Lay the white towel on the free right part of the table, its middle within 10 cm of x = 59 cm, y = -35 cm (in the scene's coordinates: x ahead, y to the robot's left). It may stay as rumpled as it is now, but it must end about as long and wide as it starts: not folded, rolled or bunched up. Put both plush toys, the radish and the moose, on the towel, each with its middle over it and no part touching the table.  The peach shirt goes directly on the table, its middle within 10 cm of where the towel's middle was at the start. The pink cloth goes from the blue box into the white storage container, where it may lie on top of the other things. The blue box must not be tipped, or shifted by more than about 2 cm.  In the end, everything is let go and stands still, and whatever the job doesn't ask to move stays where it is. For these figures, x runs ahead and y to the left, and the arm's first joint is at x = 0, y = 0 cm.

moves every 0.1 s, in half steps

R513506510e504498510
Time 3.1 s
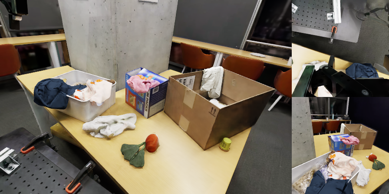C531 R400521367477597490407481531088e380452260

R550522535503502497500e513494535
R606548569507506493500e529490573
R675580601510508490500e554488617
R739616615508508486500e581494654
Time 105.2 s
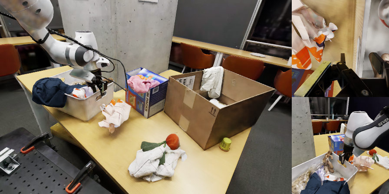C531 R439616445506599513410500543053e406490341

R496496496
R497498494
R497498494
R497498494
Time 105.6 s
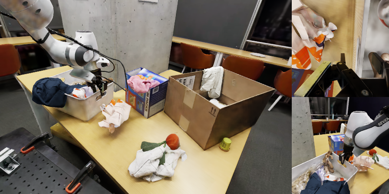C531 R439616445506599513410500543053e406490341

R497498494
R497498494
R497498494
R497498494
R497498494
R497496494
R499496496
R499496496
R499496496
R500496497
hold
R499498499500498500460
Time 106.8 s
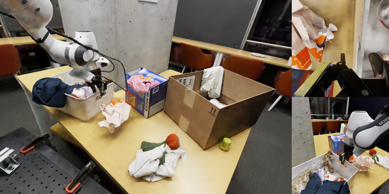C531 R439616445506599513410500543051e405489340

R500500500499498499460
R500502500499500499460
R500502500500500500460
R500502500500500500468
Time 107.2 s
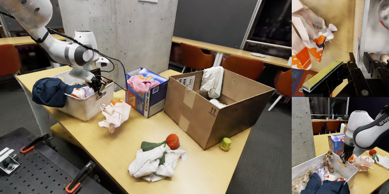C531 R439616445506599513410500543018e405489340

R501502501500500500477
R501500501500500500486
R506500500499500499495
R506500500499500499495
R506500500499500499495
R506500500
R506500500
R506500500
R506500500
R506500500
R506500500
R506500500
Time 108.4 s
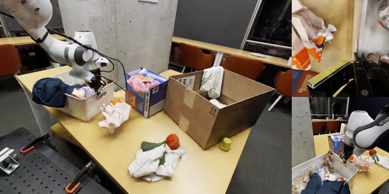C531 R438616445506599513410500543005e405489340

R504500501
hold
hold
hold
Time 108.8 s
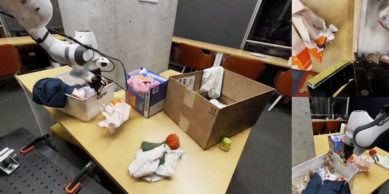C531 R439616444506599512410500543005e405489340

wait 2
R506502497
R513502493
R518502487500502500495
R521502484
R522500483
R522500480
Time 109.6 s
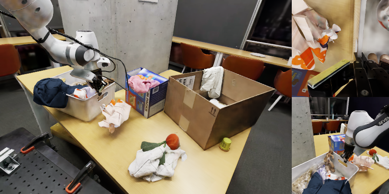C531 R441616444507599512410501543005e405489340

R522500477
R524500476
R519500477
R515500479
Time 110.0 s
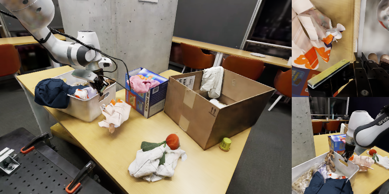C531 R443616443507599512410501543005e406489340

R508500480
R507500482
R503500483
R500500486
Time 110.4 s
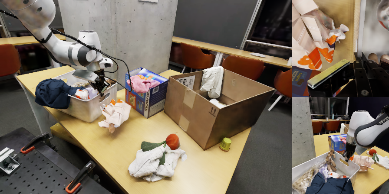C531 R444616442507599511410501544005e407489340

R497500489
R494500492
R494500494
R493500496
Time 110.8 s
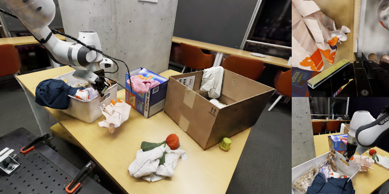C531 R445616441507599512410501544005e407488339

R493500499
R494500500
R494500503
R494500503
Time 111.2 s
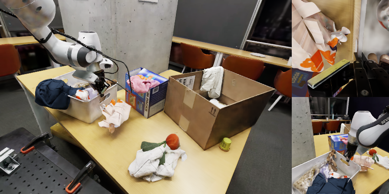C531 R445616440506599512410500544005e407488339

R494500503
R494500503
R494500503
R494500503
R494500503
R494500503
R494500503
R494500503
R496500504
R497500503
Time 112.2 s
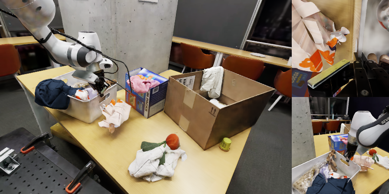C531 R444616440506599512410500543005e407488339

hold
hold
hold
R500500503500502500540
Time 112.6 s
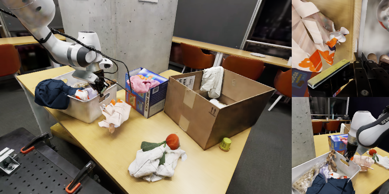C531 R444616440506599512410500543006e407488339

R500500503500502500540
R500478500500502500540
R506454497500502500540
R504414496500502500540
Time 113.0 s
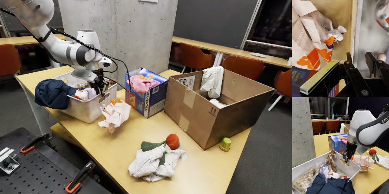C531 R443613442506599513410500543037e407486338

R500380492500502500540
R479378507503512497540
R461388523508520494539
R447426535511528491530
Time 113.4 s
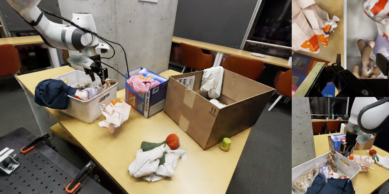C531 R439596446507598517411498546071e404479333

R448462536510530490522
R462488533508530489514
R481498531510528487505
R500500525508522489500
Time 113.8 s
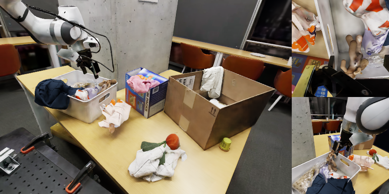C531 R429592450511597520416498555088e397478333

R507502524507520490500
R510502524507518490500
R512504525507516490500
R509504528507514490500
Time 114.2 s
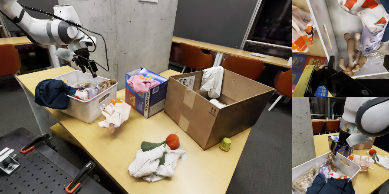C531 R427591452514597522419498559088e395478334

R507506530507514490500
R507504530506514491500
R509504531506514491500
R515504528506510491500
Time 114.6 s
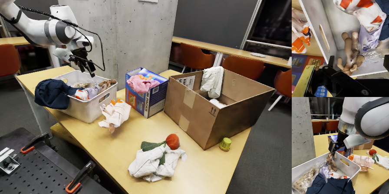C531 R425591453516596522421498562088e393478334

R519504527506508491500
R522504524504508493500
R523504519504508493500
R523504519504508493500
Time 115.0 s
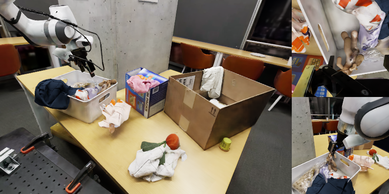C531 R425591454517596523422499562088e393479335

R522504521504508493500
R516506518503506494500
R509506514
R506504508
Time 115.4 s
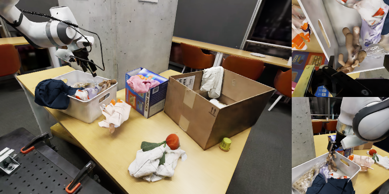C531 R427592456520595524424500565088e392480336

R503500503
hold
R500496497
R499498496
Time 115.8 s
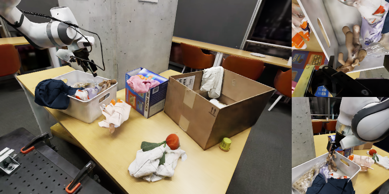C531 R428592457520595524424500565088e392481337

R499498496
R499498496
R499498496
R499498496
R499498496
R499498496
R499498496
R499498496
R499498496
R499498496
R499498496
R499498496
R504518499499500501467
R511538503499500501467
R519566510499500501470
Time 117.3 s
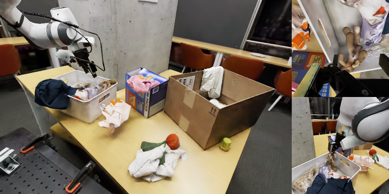C531 R428593456520595523424500565071e392481337

R527590518500498500480
R527594526501498501489
R526600536
R525602546
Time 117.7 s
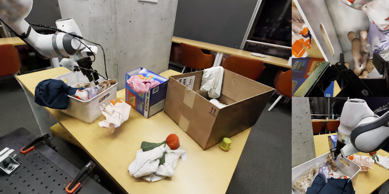C531 R431605456521595522424502566056e394487341

R523600551
R522598552
R519592549
R516580546506498503500
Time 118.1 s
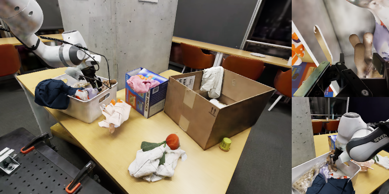C531 R434617459521595521424502565056e396496346

R513568544506498503500
R510554541506498503500
R508546538504498504500
R506540534504498504500
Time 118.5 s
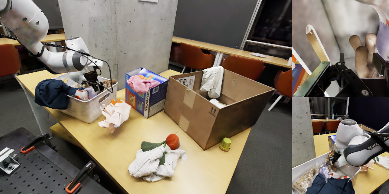C531 R436623461522595522424503565056e396502349

R506538531504498504500
R505538527504498504500
R503538525504498504500
R503538525504498504500
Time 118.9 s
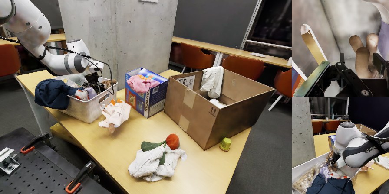C531 R436626462522595522424503565056e397505350

R503534525504498504500
R502528524504498504500
R502524521506498506500
R502520521504498507500
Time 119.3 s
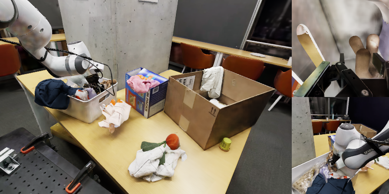C531 R437628463522595522424503565056e397508351

R500518520504498507500
R500518520503498506500
R502516516
R500514511
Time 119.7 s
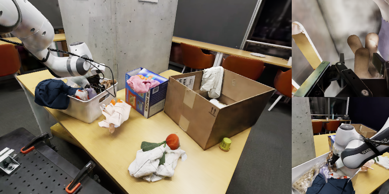C531 R437630465520595523424500565056e398510351

R499508507
R497502503
hold
R499496499
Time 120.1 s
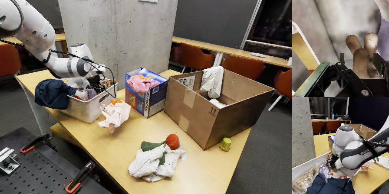C531 R437631466520595524423500564056e399511352

R500496497
R500496494
R500498494
R500498494
R500498494
R500498494
R500498494
R500498494
R500498494
R500498494
R500498494
R499496496
R500496497
R500496497
R500496497
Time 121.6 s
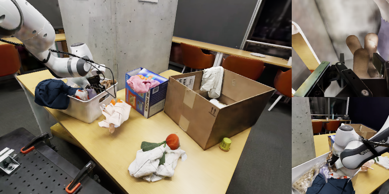C531 R437630465520595523424500564056e399511351

hold
hold
hold
hold
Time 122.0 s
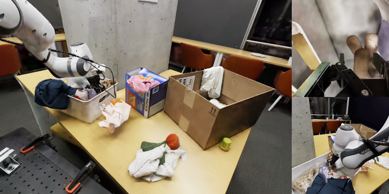C531 R437630465520595523424500565056e399510351

hold
R500500503501500499460
R500500503501500499460
R500500503501500499460
